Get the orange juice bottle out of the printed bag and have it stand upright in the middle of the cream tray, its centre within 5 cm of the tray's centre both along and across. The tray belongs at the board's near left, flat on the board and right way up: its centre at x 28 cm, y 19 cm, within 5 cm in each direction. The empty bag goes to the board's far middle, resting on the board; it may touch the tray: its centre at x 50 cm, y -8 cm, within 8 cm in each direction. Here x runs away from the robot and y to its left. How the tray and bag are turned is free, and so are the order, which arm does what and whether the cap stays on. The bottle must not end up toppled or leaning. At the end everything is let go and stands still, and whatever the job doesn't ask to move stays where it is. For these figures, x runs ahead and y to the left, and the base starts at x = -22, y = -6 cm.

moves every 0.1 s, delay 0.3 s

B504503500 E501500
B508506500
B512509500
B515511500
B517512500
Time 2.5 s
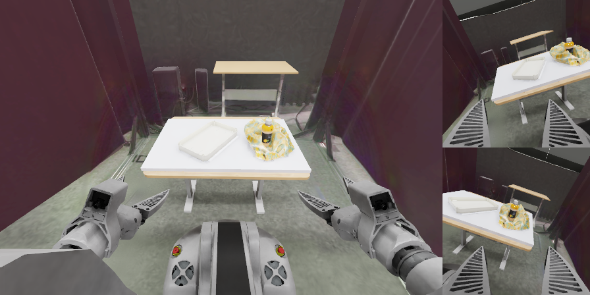C536 R572597338500538592595471512119e547557177 L446595338503538592595527485119e389531200 E500536

B518513500
B518513500
B518513500
B518513500
B518513500
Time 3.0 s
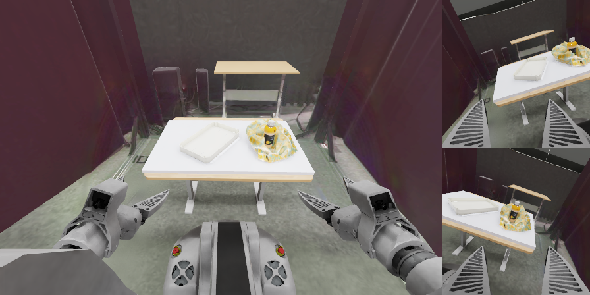C537 R572601336500538592595471512119e547561175 L446599336503538592595527485119e389535198 E500536

B518513500
B518513500
B518513500
B518513500
B518513500
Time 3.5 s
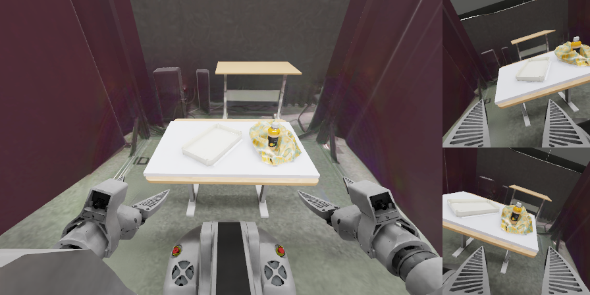C536 R571597340499539592595471513119e549557179 L446595338502538592595527486119e390532199 E500536

B518513500
B518513500
B518513500
B518513500
B518513500
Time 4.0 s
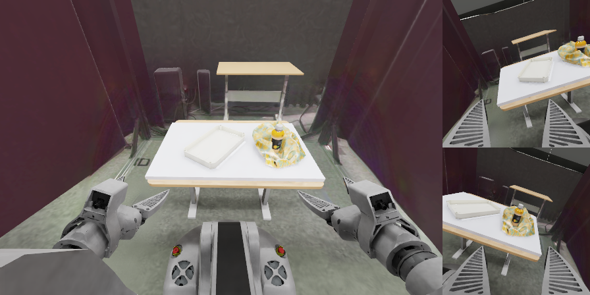C536 R574599337499539592595471513119e551559175 L448597335502538592595527486119e393533196 E500536

B518513500
B518513500
B518513500
B518513500
B518513500
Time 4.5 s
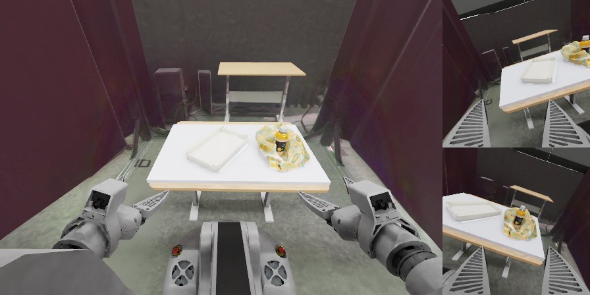C537 R572599339497539592595471515119e551559177 L446597335501538592595527488119e393533195 E500536

B518513500
B518513500
B518513500
B518513500
B518513500
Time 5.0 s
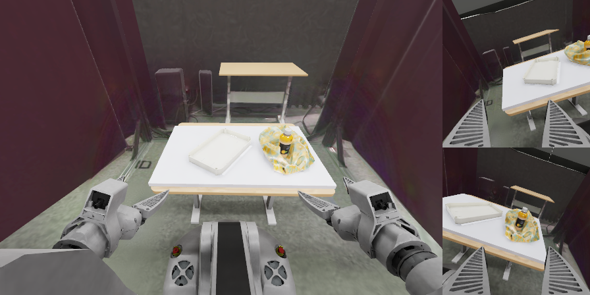C536 R570598336500539592595471512119e546557175 L445595335503538592595527486119e388532197 E500536

B514510500
B510507500
B506505500
hold
hold
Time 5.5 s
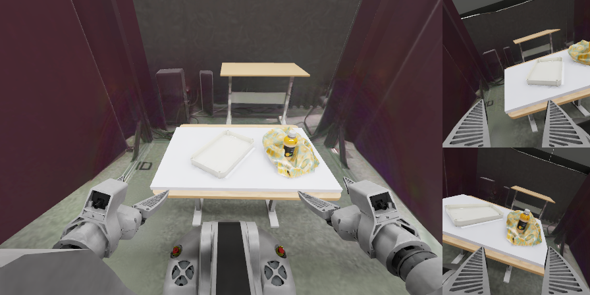C536 R570598336499539592595471513119e546558175 L444596335503538592595527486119e388533196 E500536

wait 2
R501500505 L506502506499501500500
R502500510500499501500 L512504511499502499500
R503499518500498502500 L523503520499504498491
R503500523500498503500 L528506526498505498491
R504499529501498504491 L528504531500506499490
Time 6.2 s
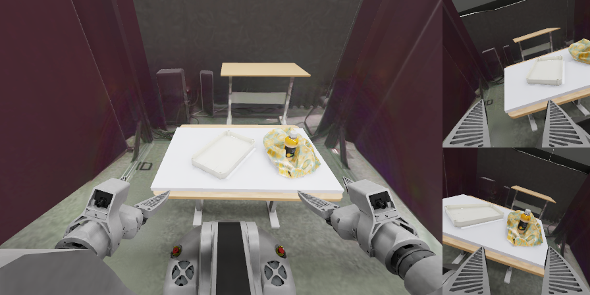C536 R574600340498539592595472514119e552562180 L449598338503540592595527486119e393536201 E500536

R505500532500498504491e518543539 L527502532500506499494
R505499534500497504492e520542544 L526503532499505499491
R504498535501497504500 L525501533500505499494
R505498538501497504493 L524500534500505499490
R506499540500497504494 L525502533500505499493
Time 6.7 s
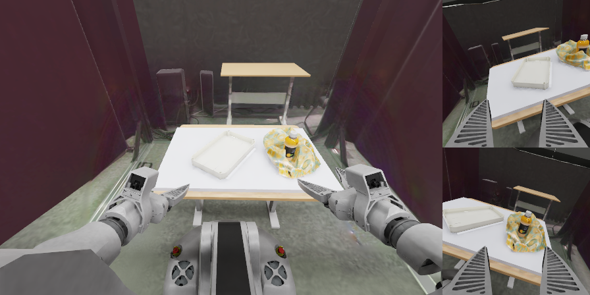C536 R576600352493540591596477518109e557580195 L464604349513545588595521476102e390551219 E500536

R507499543500497505491 L527501536500505498490
R507498544500496505494 L528502537499505498493
R508498546500496505492 L532502541499505497488
R509498547500496505494 L536504543499506497491
R509498547501497505491 L538504545499506497489
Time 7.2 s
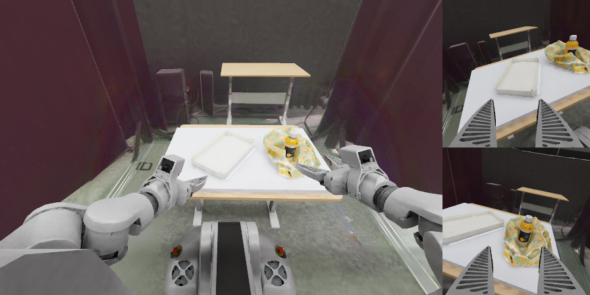C536 R579601371484540590596485523095e566595221 L479609363524548584592516465085e392564241 E500536

R509497547501497505494 L538505546499505497493
R507496543500496505492 L538508548498506497488
R508495541500497505495 L539512548498507497491
R507496534501498504494 L532514543498506497486
R506496528501498503500 L527515537498506496490
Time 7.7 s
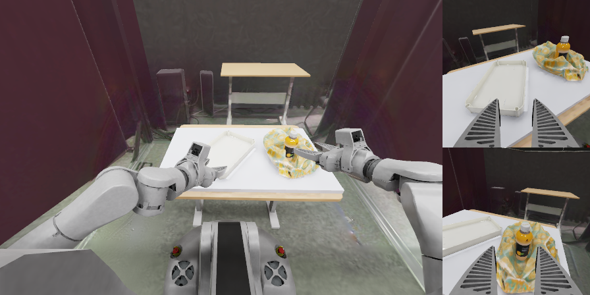C536 R583603393475539588595494530080e574599246 L499616382536551578588508454064e402575264 E500536

R503497520 L516513526498505497492
R502497515501498501500 L508511518499503498500
R499498508 L503506509
R499498503 L501501504
R498498501
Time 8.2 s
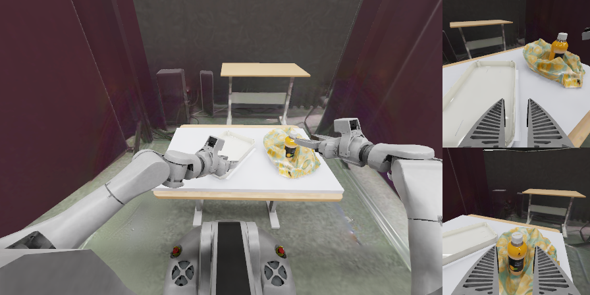C536 R586602407470538588594499533073e579598261 L513626398548553570583500444045e410575281 E500536

R498499501
R498499501
R498499501
hold
hold
hold
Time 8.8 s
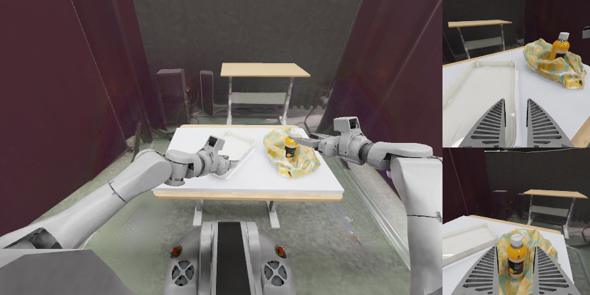C536 R586602408469537587594499534073e579597263 L514626399548553570582500443044e411575282 E500536

R498502506 L502504502
R496504511 L503509504
R495507519500501500492 L505514507
R495509525500501500492 L506517510
R495509526500501500492 L507518511500500500493
R496509526500501500495 L507517511500500500493
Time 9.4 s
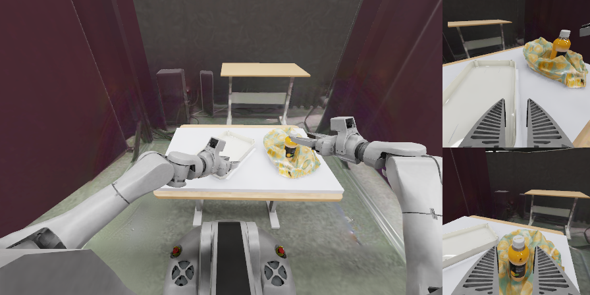C536 R583603411468537587594500535070e579597265 L515629401548553570582500443044e412576283 E500536

R497507521500501499496 L506513509
R499505516 L504509507
R501502509500501500460 L502504503500500500463
R502501503500501500460 L501500501500500500463
R503501501500500499473 L500499500500500500485
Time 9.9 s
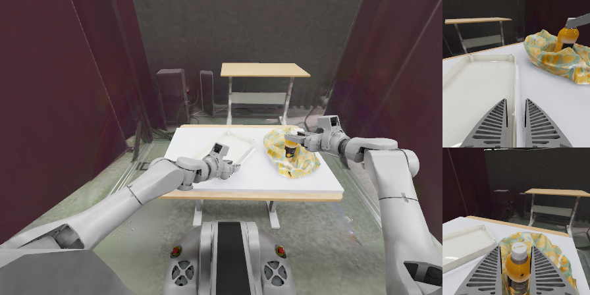C536 R579608423468537587594501534059e576595273 L518638405548553570582500443037e417577286 E500536

R503501500500500499479 L500500500
R503501500500501499479
R502501500500501500479
R502501500
hold
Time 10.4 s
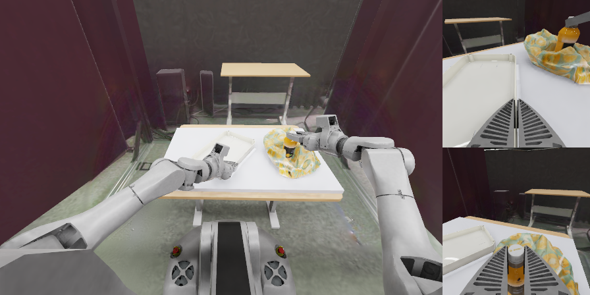C536 R579608424468537587594500535031e576595274 L518638406548553570582500443005e417577287 E500536

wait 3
R501494500500499500490 L492499496500503500496
R501487500 L485498492500507500496
R501471500500496500490 L469497487500511500496
R499458501501494500490 L459497483500513500496
R497446502501493500490 L451499481501513500496
R492440501501492500490 L450500479501513500496
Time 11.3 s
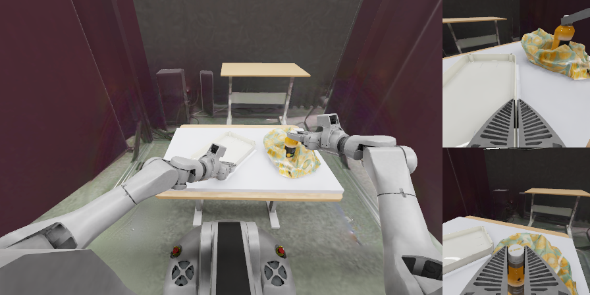C536 R580606424467538586594501535031e578594275 L515638403554553565577500437005e413574285 E500536

R474447500502491500490 L447503479500513501496
R456460497501490500490 L449502480500514501496
R444478494501490500490 L448501481501513501496
R443488494501491500490 L447501481501512501496
R441497494500491501490 L451502481501513501496
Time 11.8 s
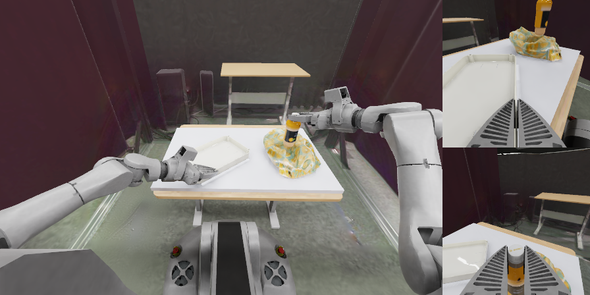C536 R574584423456538581588500547031e585588285 L494637391570553549558499419005e397561279 E500536

R442498494501492501490 L455502483501514501496
R442500494501492501490 L466501489501510500496
R442502493501492501490 L478500494501507500496
R444502494501493500490 L491500497500504500532
R443502495501494500490 L497500501500501500532
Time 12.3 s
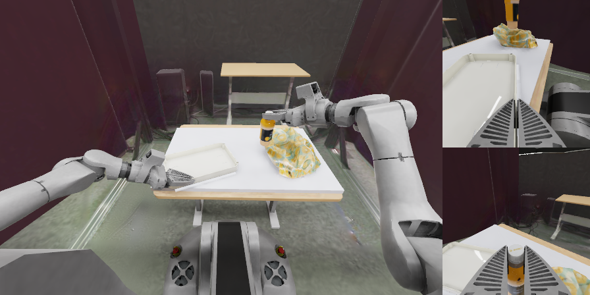C536 R545582419444538574580500560031e580588286 L471638380579553531537499407005e393554278 E500536

R443502495501493500490 L499500500500501500521
R443503494501492500490
R444504496501493500490 L498494499
R444504496501493501490 L496488498
R444506495501493501490 L491475496
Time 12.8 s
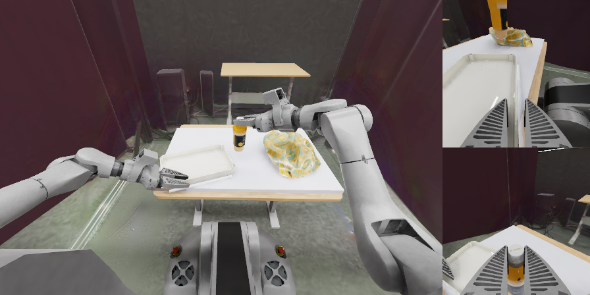C536 R515587415435539566571501570031e570590286 L467638379581553527532499405034e394554280 E500536

R445509495501493500490 L488467494e485475489
R446512495501492500490 L480462489501499496500e485474484
R448515496501492501490 L473457487504498492500
R457515498501494501490 L473466483504498490500
R464514498501494500490 L476476482503498490500
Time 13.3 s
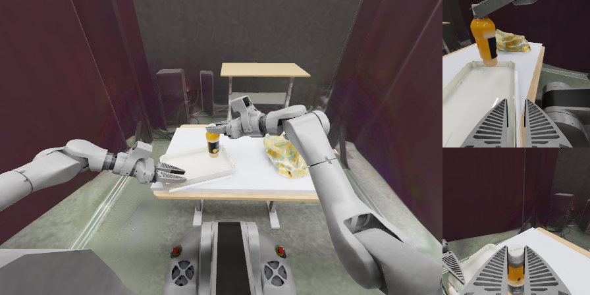C536 R487593411428539557562501578031e561589286 L463627377582551527532499405034e390548277 E500536

R475510499501496500490 L481485487502498493500
R483506500501497500490 L486492490501499495500
R491501500 L492496495
R496497501 L496499499
R497495501 L499498501
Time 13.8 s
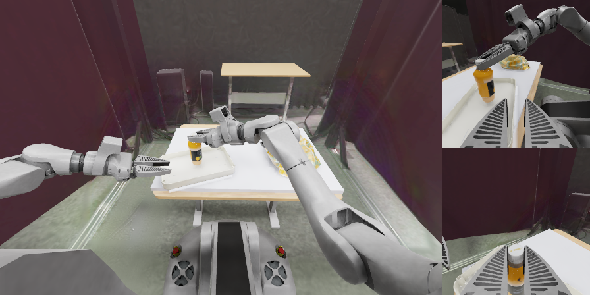C536 R469602409422539550554501584031e555588287 L453611371587536533535500406034e386542269 E500536

R497496500 L499498501
R497496500 L499498500
R498496500 L499498500
R498497501
R499498500
hold
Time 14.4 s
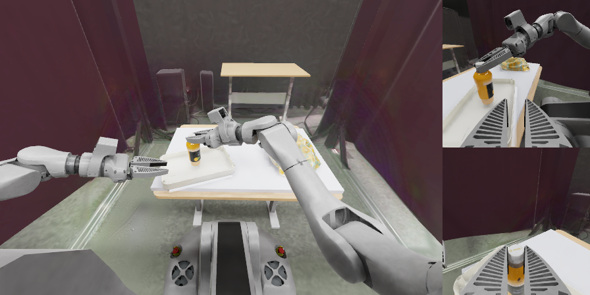C536 R468602409422538549554501584031e554588287 L452611370588534533535500406034e386542268 E500536

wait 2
R499505500
R499509500501500501490
R499514499
R500516499
R500511499499501500531
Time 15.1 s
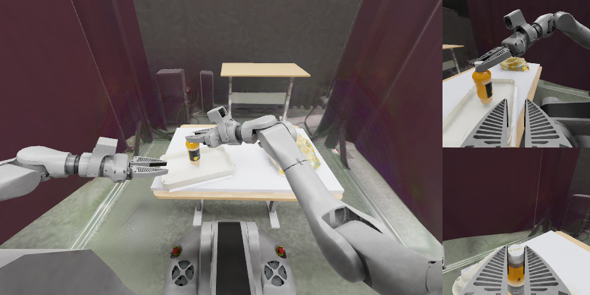C536 R467602409422538549553500585031e554588287 L452610370588534533535500406034e386542268 E500536

R500506499499501500531
R500504499500500500523
R501504499
R502505499
R501505499
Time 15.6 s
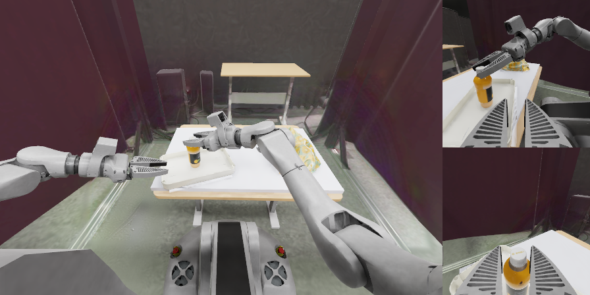C536 R467605409421536550553499585058e554588286 L452610370588534533535500406034e386542268 E500536

R501504499
R501502500
hold
hold
hold
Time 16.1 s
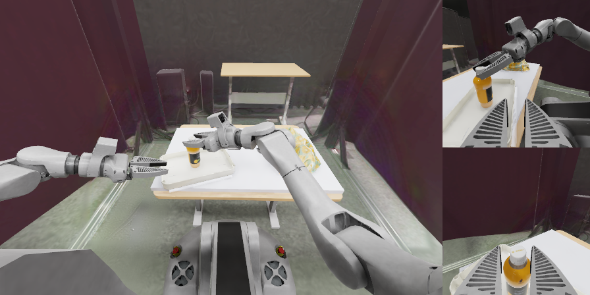C536 R467606409421537550553499585060e554589286 L452610370588534533535500406034e386542268 E500536

hold
R507497496
R513493492
R526488484499500501507
R536484477499500501507
R548489478498503499510
R557495482498506499507
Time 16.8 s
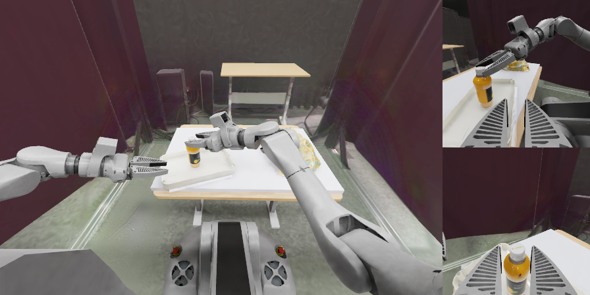C536 R471604407421537550553499585061e557590284 L452610370588534533535500406034e386542268 E500536

R561506492497510498509
R560515499496513498506
R561518505496514498509
R562519506496514497507
R562519506496515497509
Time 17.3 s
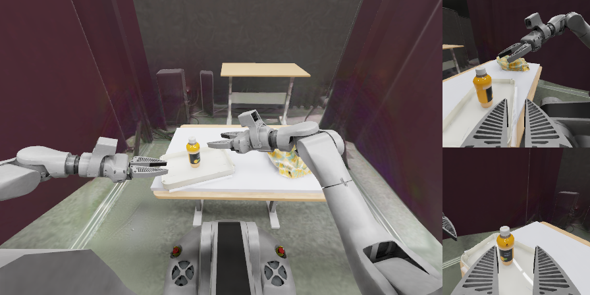C536 R498601401428540557562501578075e567595275 L452610370588534533535500406034e386542268 E500536

R562518506497515497506
R561518506497515497508
R562518507496514498507
R561517507496514498509
R562518507496515497506
